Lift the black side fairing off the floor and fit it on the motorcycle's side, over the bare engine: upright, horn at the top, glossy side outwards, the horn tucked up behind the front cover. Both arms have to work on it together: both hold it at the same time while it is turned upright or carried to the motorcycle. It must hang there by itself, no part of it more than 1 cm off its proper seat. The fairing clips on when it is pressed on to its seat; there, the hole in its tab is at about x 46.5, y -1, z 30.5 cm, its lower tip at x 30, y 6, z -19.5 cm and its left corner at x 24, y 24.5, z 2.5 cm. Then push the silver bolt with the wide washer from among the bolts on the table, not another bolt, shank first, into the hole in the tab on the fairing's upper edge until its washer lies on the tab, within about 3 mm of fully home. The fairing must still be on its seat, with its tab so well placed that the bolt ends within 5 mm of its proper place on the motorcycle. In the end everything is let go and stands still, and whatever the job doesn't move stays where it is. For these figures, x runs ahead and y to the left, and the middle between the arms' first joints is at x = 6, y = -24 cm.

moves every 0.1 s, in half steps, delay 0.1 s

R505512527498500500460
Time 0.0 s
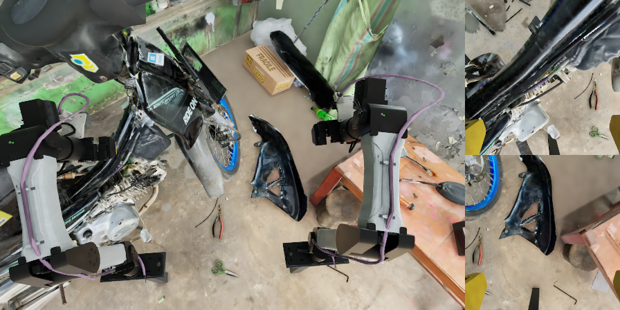C558 R576652361498587549600497509094 L400650349497587550600499508094

R508526553498500502460
R516552601496498502469
R522570638496496502489
R526594660498496502494
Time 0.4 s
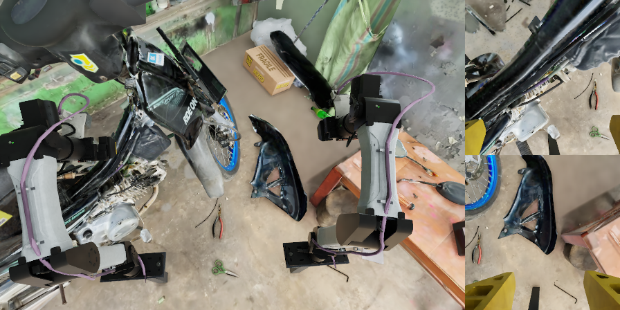C558 R577658369498590544600498509048 L400650349497587550600499508094

R528606670502494502500
R529612666508494503500
R530618661510494501500
R529626650512492501500
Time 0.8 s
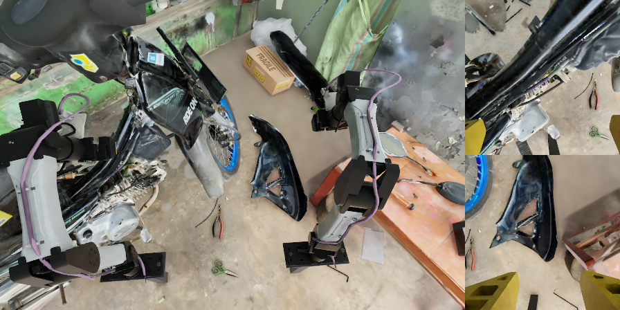C558 R581680391496594535599501510045 L400650349497587550600499508094

R528634642512492501500
R528646626512492503500
R527654616510492503500
R525664600510492503500
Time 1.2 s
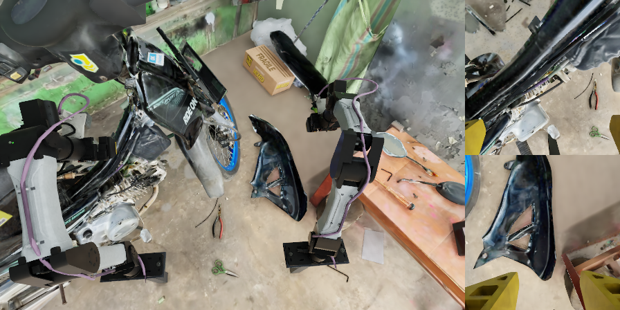C558 R584708408493595531599503512045 L400650349497587550600499508094

R522670589510492503500
R518678569510492503500
R517680558508494503500
R513682540507494505500
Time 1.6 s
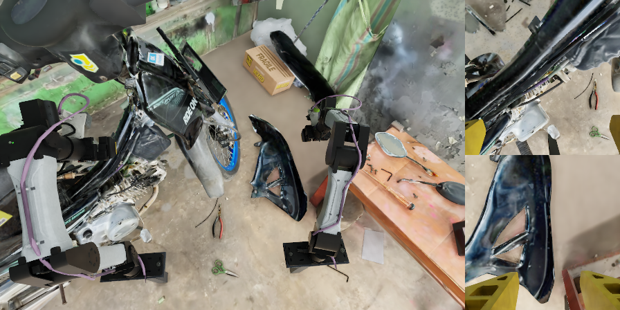C558 R587739416491596527599505513045 L400650349497587550600499508094

R513686530507494505500
R507686509507492505500
R504688498507492505500
R502670486507494505500
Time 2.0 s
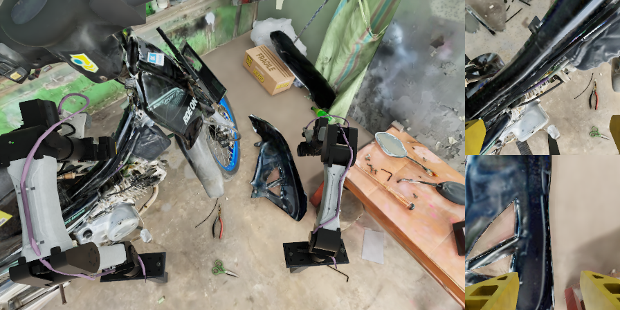C558 R588771415489596524599508514045 L400650349497587550600499508094

R498652482507494505500
R499612488510494503500
R500582498510494503500
R501542510512494501500
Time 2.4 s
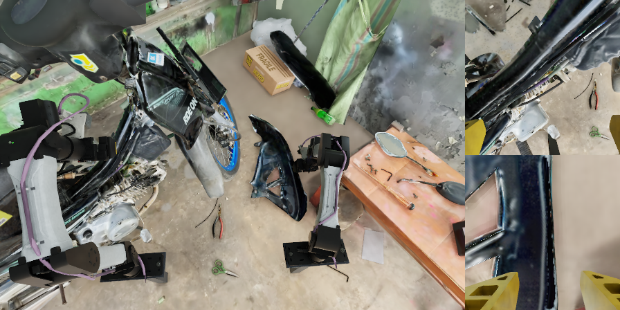C558 R588796408486597521598511515045 L400650349497587550600499508094

R502516518512496501500
R500504516508496501500
R499506510506496503500
R498506504
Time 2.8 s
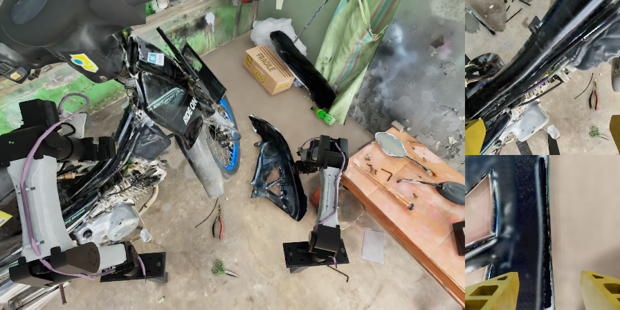C558 R588799409487596525598509516045 L400650349497587550600499508094

R498506504
R500506502
R500508500
R498508496
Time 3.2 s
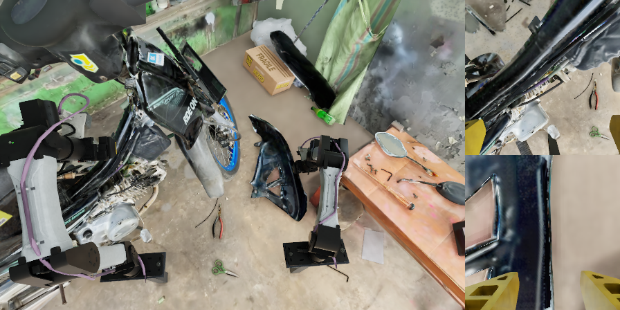C558 R588799411486595526598510517045 L400650349497587550600499508094

R499508494
R499504494
hold
hold
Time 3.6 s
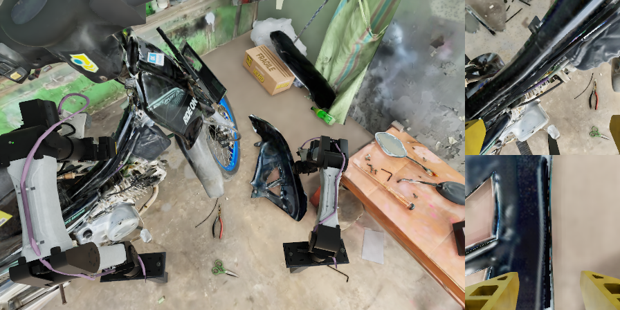C558 R588800410485595526598510518045 L400650349497587550600499508094

hold
R498520504498502500495
R495540509498502500495
R492566515
R487582511
R487576507494504499485
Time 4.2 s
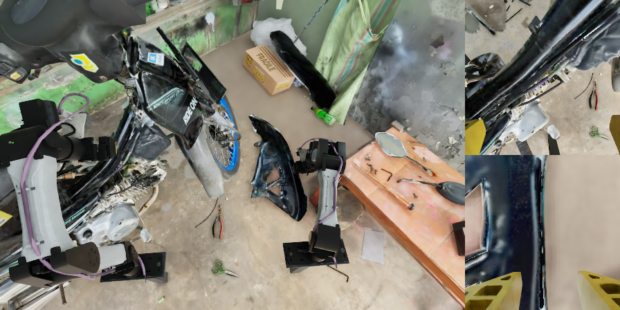C558 R589806413486595528598510518041 L400650349497587550600499508094

R483564504494504499485
R484540502494504499492
R487526507
R491512505496504500493
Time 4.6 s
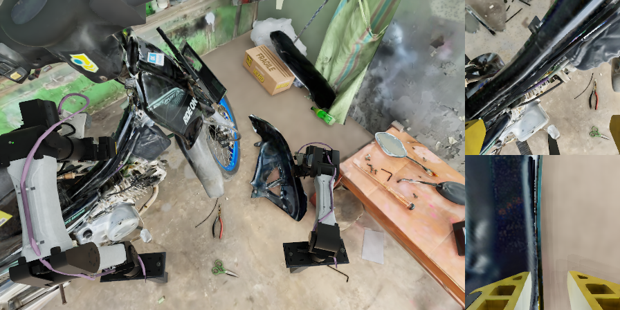C558 R587817414485595527598510518027 L400650349497587550600499508094

R494506501496504498493
R495504495494504499476
R495504495494504497480
R500502496494504497493
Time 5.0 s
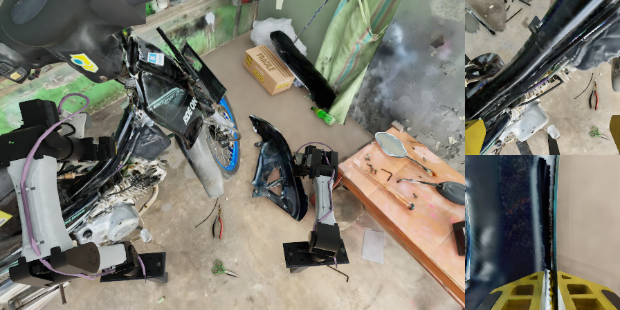C558 R586818415484595527598512517004 L400650349497587550600499508094

R503504494496502496500
R500504496496502496500
R503506494496502496500
R499502488
R496500481
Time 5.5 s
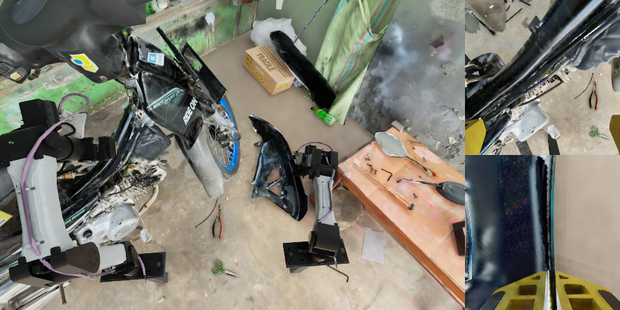C558 R586817415483595527598512517003 L400650349497587550600499508094

R490496467
R485492454
R476494433
R470498416494500499497
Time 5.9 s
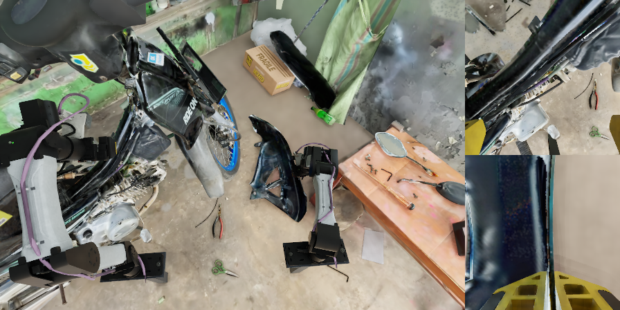C558 R585816413486595530598510515003 L400650349497587550600499508094

R465500407494498501497
R461500405494494501497
R464506415494494501497
R465510423492492501497
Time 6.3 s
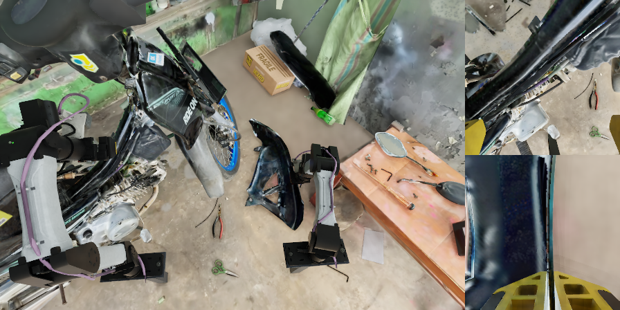C558 R581816402487594531599509513003 L400650349497587550600499508094

R469512436492492501497
R471516436490492503497
R473518436485492504497
R475520439483492504498
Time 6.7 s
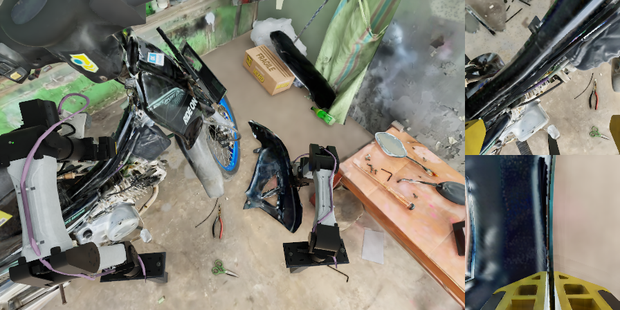C558 R580815400490593534599506512003 L400650349497587550600499508094

R475520439481490504533
R473520438481490506533
R474518443483490506523
R484506468491494505500
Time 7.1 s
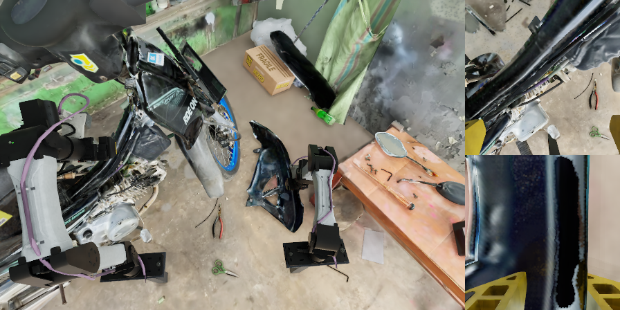C558 R578817394490595528599507514034 L400650349497587550600499508094

R489498487497496506500
R492494501501496506500
R495492511504498504500
R497476506504498504500
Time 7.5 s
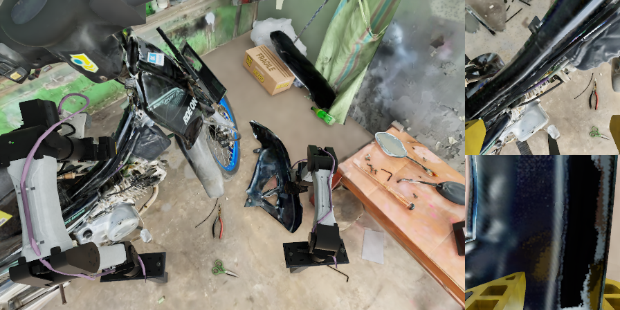C558 R577819390489596524599508515035 L400650349497587550600499508094

R500460502504498504500
R501446512493496505500
R507432541485494506500
R510432572473492507500
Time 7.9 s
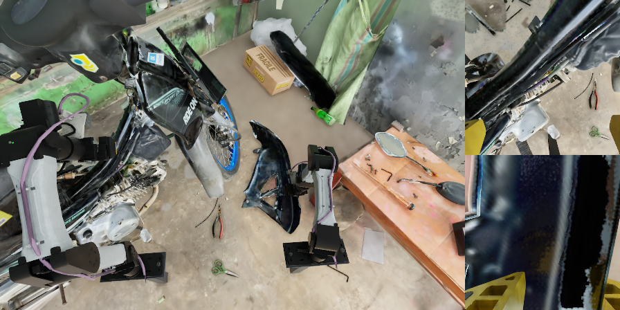C558 R576817386485597518598512517035 L400650349497587550600499508094

R508438584463490508500
R506448565459490505500
R501472512453492507500
R493510441451496506500
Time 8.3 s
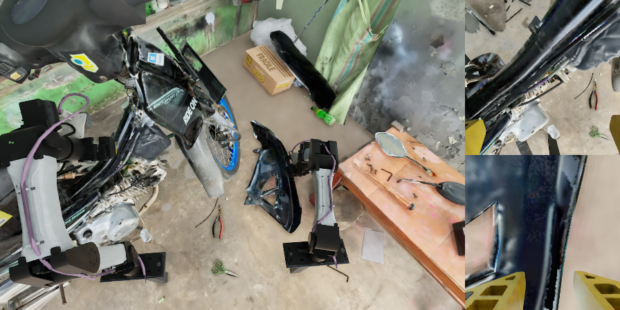C558 R578805409483597514597514521035 L400650349497587550600499508094

R489530404453498505500
R492526414464498502500
R497510453480500500500
R500502482490500499500
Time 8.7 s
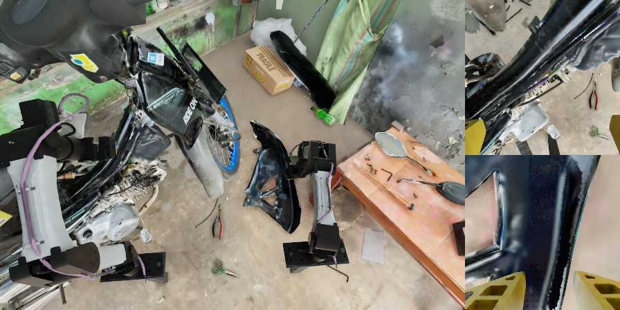C558 R577808401480598496596521520035 L400650349497587550600499508094

R503500492
R502500496
hold
R504502500
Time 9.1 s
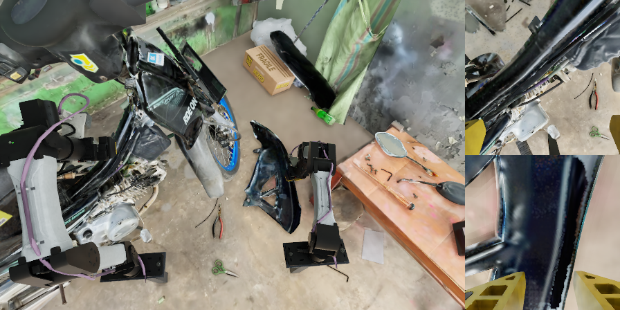C558 R577808399479598493596522519035 L400650349497587550600499508094

R504504500
R504504498
hold
hold
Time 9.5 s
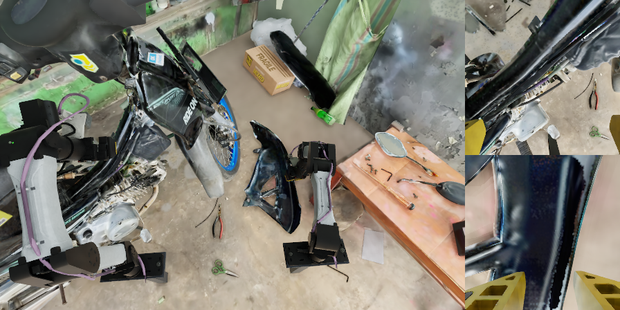C558 R577808399480598493596521519035 L400650349497587550600499508094

hold
hold
R503518506502504498500
R507536511502506496500
R511554513503510494490
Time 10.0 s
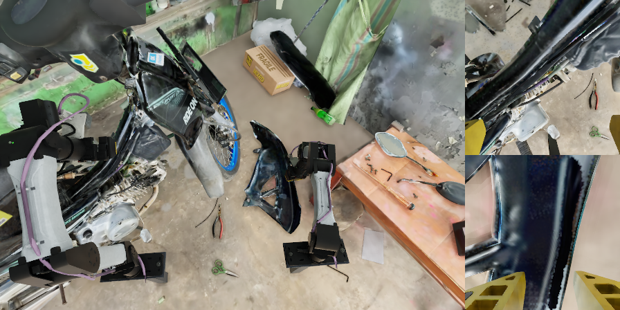C558 R577810401481598494596520519035 L400650349497587550600499508094

R511560511501512492490
R508540503499510494488
R504516502498508498493
R502498502498504500476
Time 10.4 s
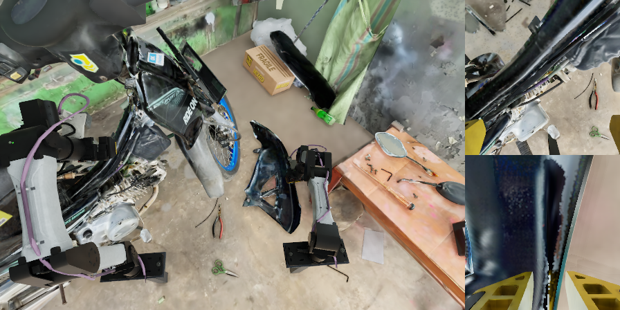C558 R578818401483598495597517516022 L400650349497587550600499508094

R501492512502504500480
R501494510502504498494
R499494506
R499494506
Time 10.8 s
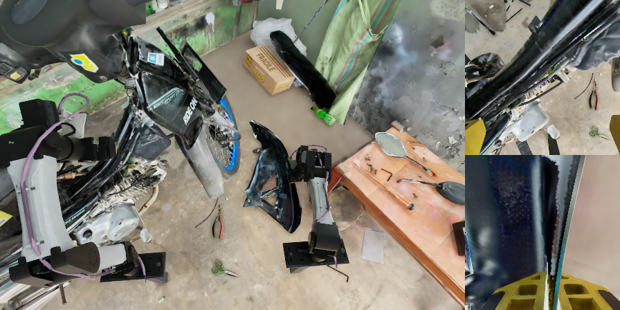C558 R579818401484599494598517514003 L400650349497587550600499508094

R499496506
R499482506502500504497 L500500500500500500461
R497470506 L500500500500500500461
R498450502503498508498 L512510501496504496479
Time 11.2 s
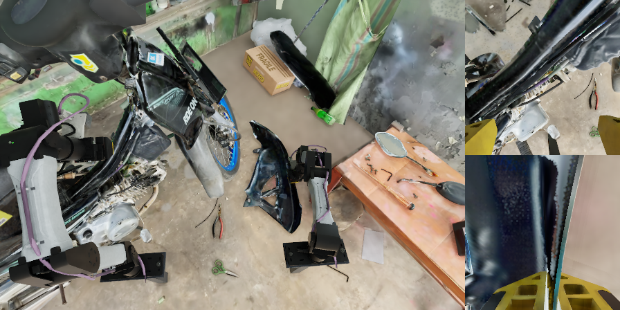C558 R579818401484599494598517513003 L400650349497587550600499508067

R498430502503498508498 L524522501495506493500
R498408504509498507498 L558550501486514482500
R498394518517496506498 L589572498479522473500
R498380532528496503498 L616582491476524465500
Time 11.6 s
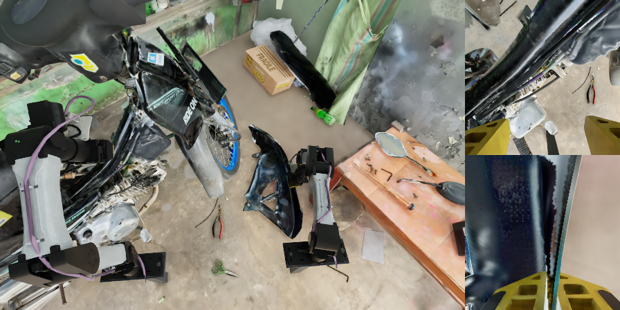C558 R578815391483598488598518512003 L403655348502589545600496504056

R500372552538494504498 L627586485472524461500
R501366563544494503498 L630588475471524458500
R501366563544494503498 L630586469468522460500
R498366554544494503498 L629588465464518462500
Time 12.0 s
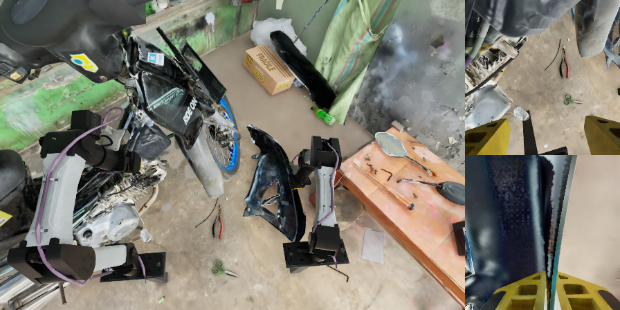C558 R577802385485599492598516515003 L422671345522594527597479491056

R497370542542494503498 L629590465462516463500
R494368532540492503498 L625598466460512465500
R495366530540492503498 L622602470460510467500
R495362530542490503498 L622602474461506469500
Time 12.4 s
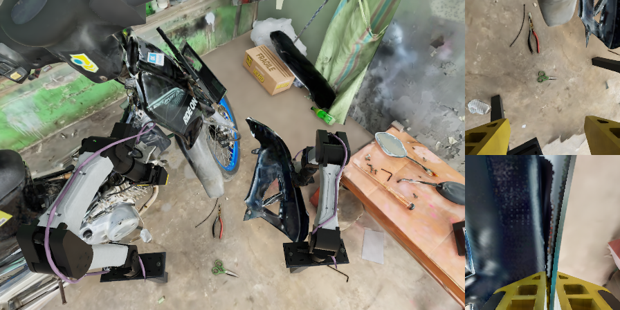C558 R577787381487599501597513518003 L441687338537593503592463486056

R497358530544490503498 L621602478463504472500
R497356528544488503498 L621602480467500474500
R499356526544488503498 L621602480469498474500
R502354520542486505498 L625598484475496475500
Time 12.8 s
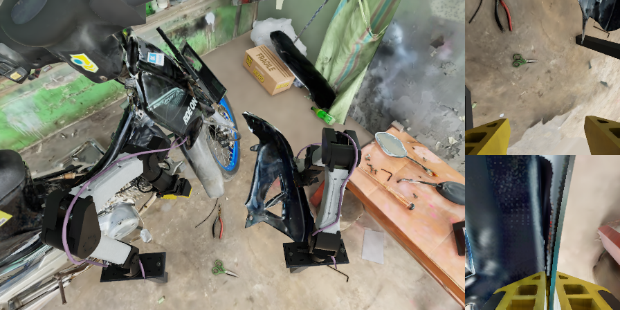C558 R576769376488599511597509524003 L458706333545587482587452490056

R507352513541486507498 L630594489479496473500
R510350501539486511498 L642578505486494466500
R509350491535484514498 L651562516490494463500
R504358482530484518498 L659528537499494454500
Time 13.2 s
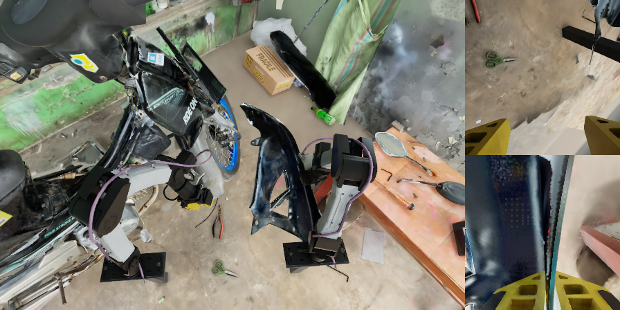C558 R579750372490597523595503530003 L476723331553581473583444494056

R499368474526484521498 L665500550506494450500
R494384465522486523498 L667458572515494443500
R491396461519488524498 L663432584519494442500
R484410464515490524498 L638418581519496444500
